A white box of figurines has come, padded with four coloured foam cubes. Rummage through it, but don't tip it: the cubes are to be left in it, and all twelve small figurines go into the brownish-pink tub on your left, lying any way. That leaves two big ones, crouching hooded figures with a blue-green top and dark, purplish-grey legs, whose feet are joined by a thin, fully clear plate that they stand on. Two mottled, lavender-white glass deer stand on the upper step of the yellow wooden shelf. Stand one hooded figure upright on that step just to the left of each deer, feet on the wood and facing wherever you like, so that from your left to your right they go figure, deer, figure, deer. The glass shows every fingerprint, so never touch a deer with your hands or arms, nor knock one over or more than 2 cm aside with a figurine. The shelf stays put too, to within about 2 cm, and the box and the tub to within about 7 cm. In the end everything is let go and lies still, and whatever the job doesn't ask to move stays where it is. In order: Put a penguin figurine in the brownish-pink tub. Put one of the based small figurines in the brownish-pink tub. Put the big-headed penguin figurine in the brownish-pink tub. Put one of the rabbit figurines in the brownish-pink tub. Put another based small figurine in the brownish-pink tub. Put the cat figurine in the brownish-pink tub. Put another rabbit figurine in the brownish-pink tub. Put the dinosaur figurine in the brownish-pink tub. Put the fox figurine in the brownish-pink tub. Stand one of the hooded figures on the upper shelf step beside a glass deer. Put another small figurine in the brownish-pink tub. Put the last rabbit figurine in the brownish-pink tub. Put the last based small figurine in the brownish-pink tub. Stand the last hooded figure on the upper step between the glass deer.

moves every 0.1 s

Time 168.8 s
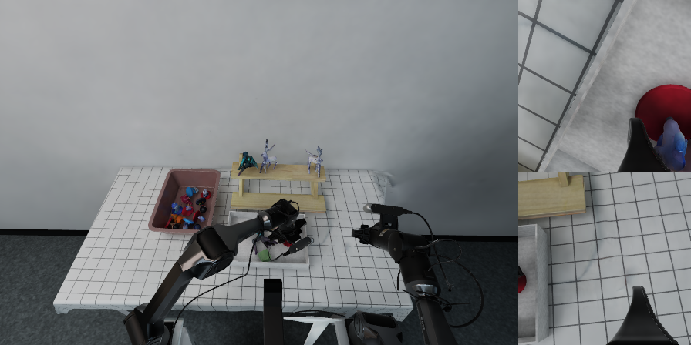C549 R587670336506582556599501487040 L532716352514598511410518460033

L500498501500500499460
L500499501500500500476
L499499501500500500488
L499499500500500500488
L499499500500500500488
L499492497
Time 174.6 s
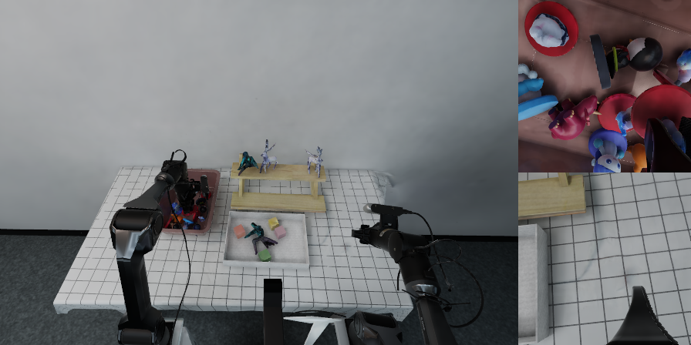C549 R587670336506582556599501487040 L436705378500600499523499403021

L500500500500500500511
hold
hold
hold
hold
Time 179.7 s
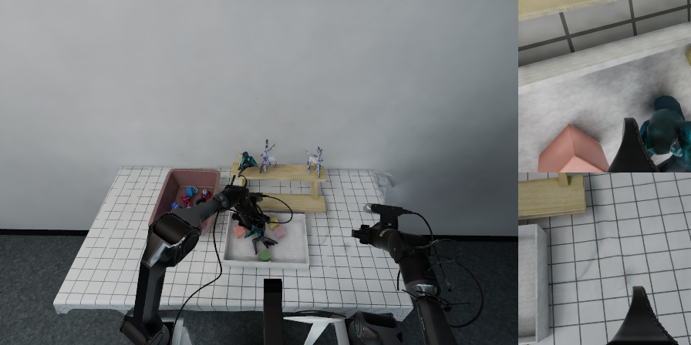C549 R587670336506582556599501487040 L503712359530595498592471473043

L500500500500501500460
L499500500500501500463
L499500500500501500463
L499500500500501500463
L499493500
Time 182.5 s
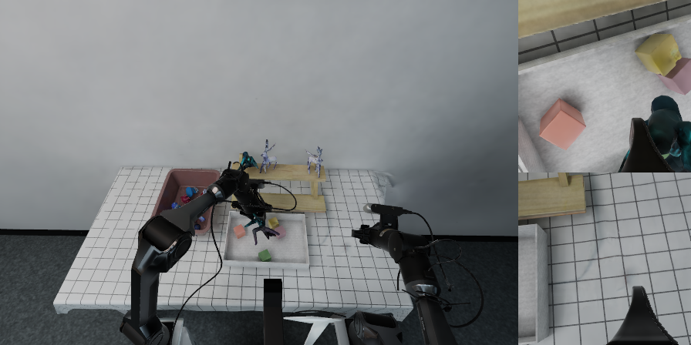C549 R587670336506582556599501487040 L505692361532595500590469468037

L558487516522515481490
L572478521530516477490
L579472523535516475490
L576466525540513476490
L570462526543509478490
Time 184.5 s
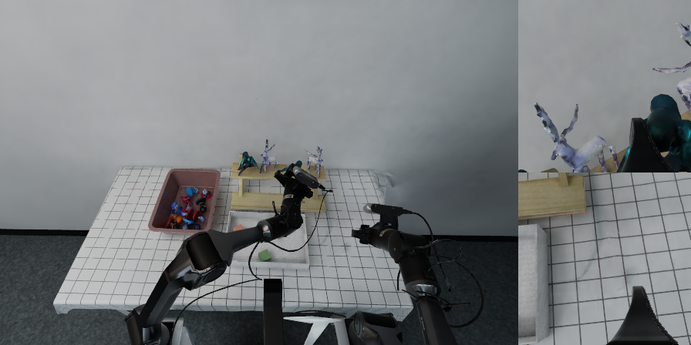C549 R587670336506582556599501487040 L536656390521508597583552478037

L498502502
L499502502
L499503502
L499502501
L499502501
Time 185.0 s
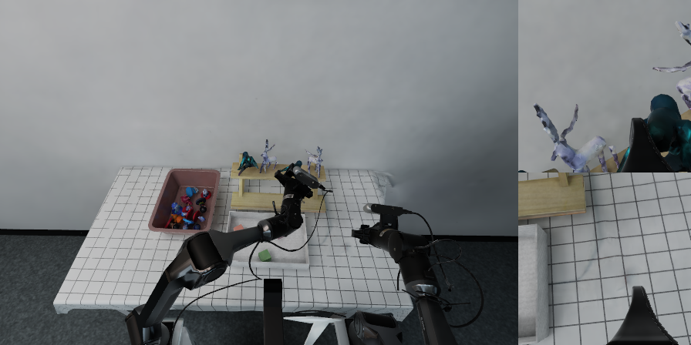C549 R587670336506582556599501487040 L536657390520508598582552478037

L498501501
hold
hold
hold
hold
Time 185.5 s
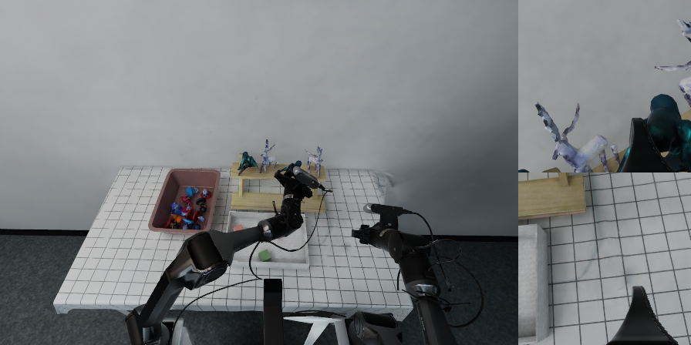C549 R587670336506582556599501487040 L536657390520508598582553479037

hold
L500502509
L500503518499498500490
L501505527
L501506533498498500490
L502507532
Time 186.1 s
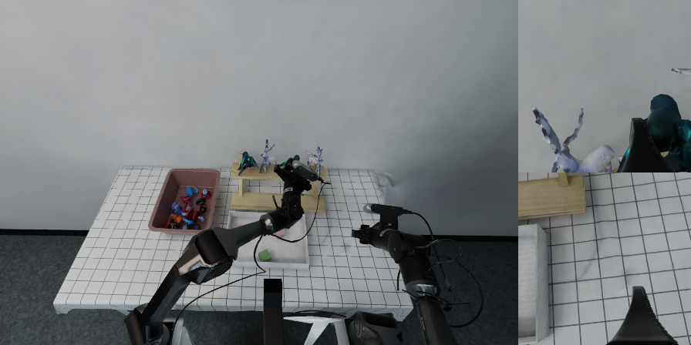C549 R587670336506582556599501487040 L535658399516508598584552482037

L504507530
L505508523
L506510518
L506510510
L507510505
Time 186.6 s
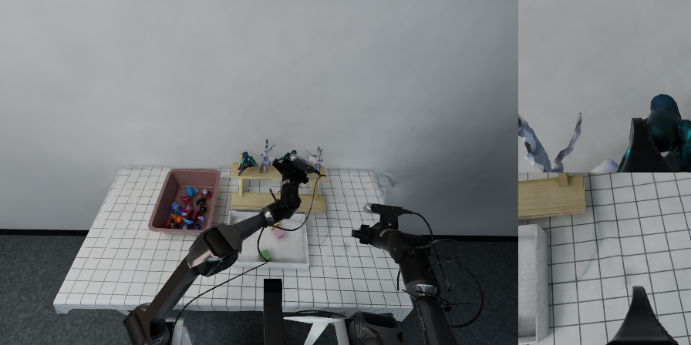C549 R587670336506582556599501487040 L534662408514509599584552483037

L506509501
L506508500
L506504499
L505503499
L505502499
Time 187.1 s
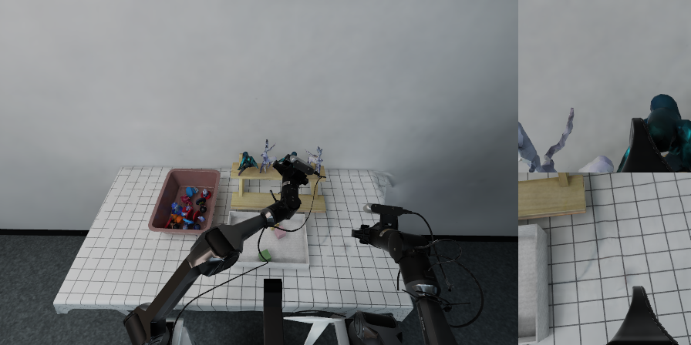C549 R587670336506582556599501487040 L535664409514509599584552483037

L504502499
L504502499
L504502499
L504501499
L503500499
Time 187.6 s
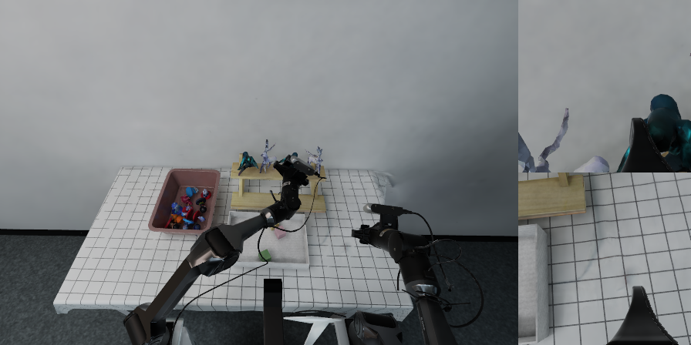C549 R587670336506582556599501487040 L536665409516510598584552481037

L501500500500500500524
L500499500500500500524
L500499500500500500520
hold
hold
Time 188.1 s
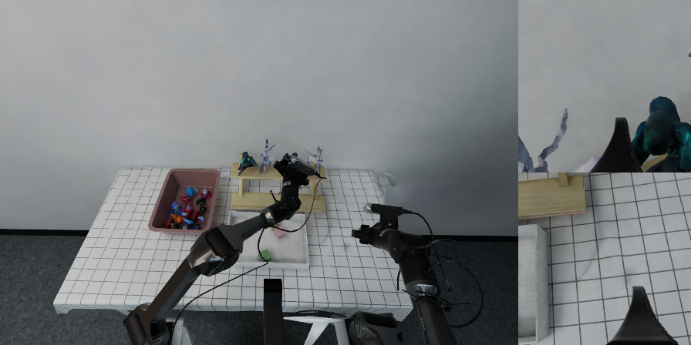C549 R587670336506582556599501487040 L536665408516510598583552481060

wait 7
L499500495
L498499489
L496498481
L495495476
L494492470
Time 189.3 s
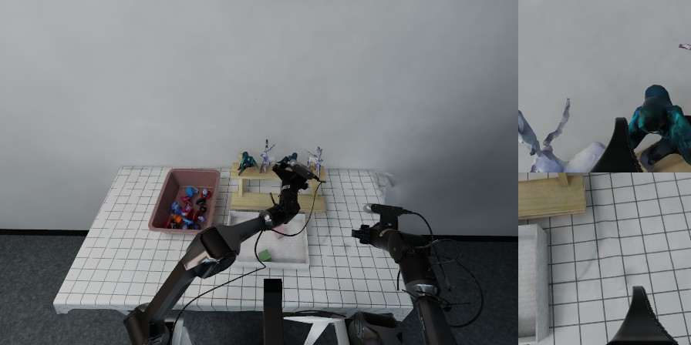C549 R587670336506582556599501487040 L535665403517511598583552480060

L492492467
L488489458
L484486451
L473479447501499499508
L464474447501499499508
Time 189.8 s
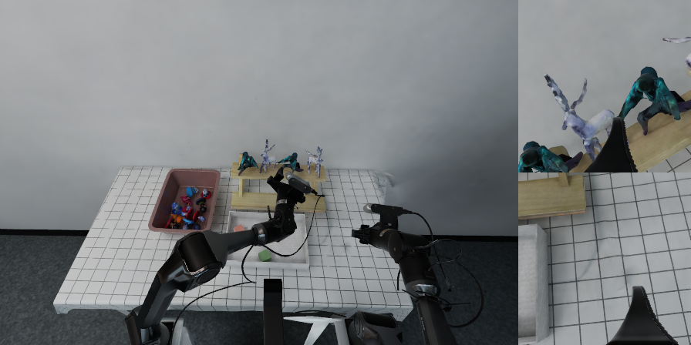C549 R587670336506582556599501487040 L528660385517512598582553479065

L465477458502499499507
L470482470
L483491483
L492496491
L497498496
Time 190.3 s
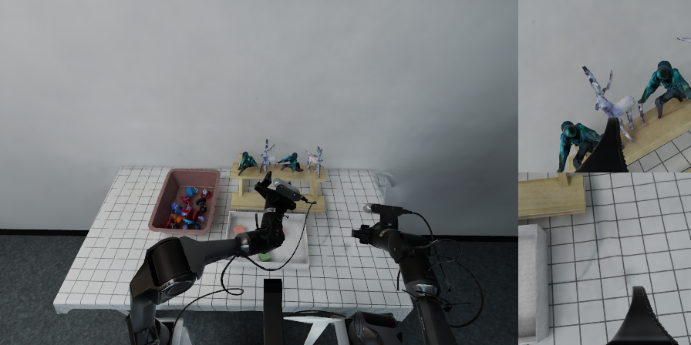C549 R587670336506582556599501487040 L520654376517511598583552480070

L498499497
L498499497
L498498497
L498498498
hold
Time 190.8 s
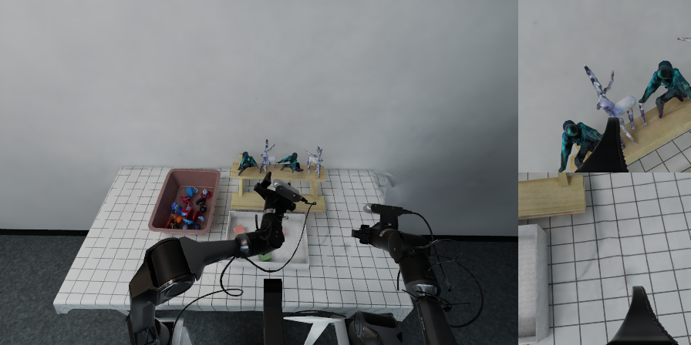C549 R587670336506582556599501487040 L519654375516510598583552481070

hold
hold
hold
hold
hold
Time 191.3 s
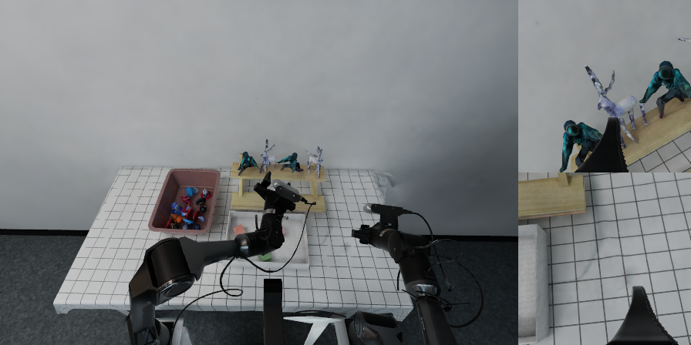C549 R587670336506582556599501487040 L519654375516510598583552481070

hold
hold
hold
hold
hold
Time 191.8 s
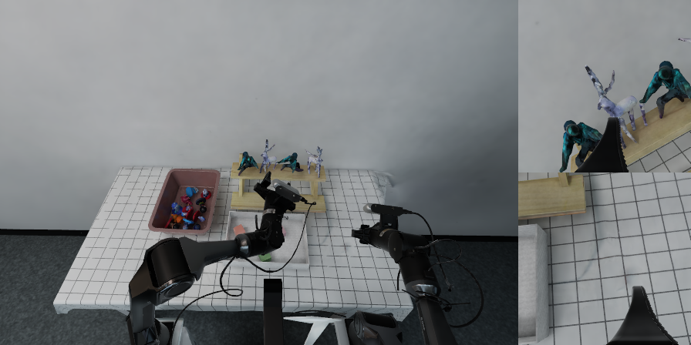C549 R587670336506582556599501487040 L519654375516510598583552481070

hold
hold
hold
hold
hold
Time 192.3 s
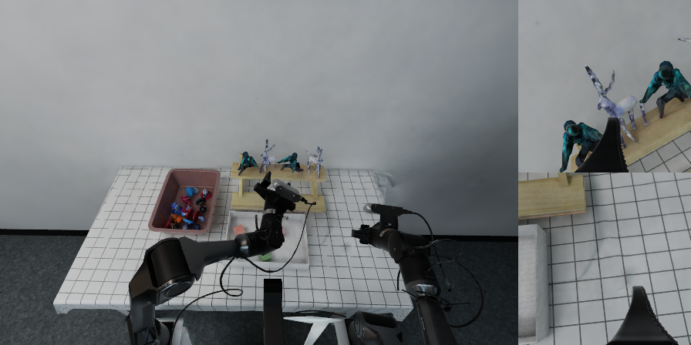C549 R587670336506582556599501487040 L519654375516510598583552481070

done
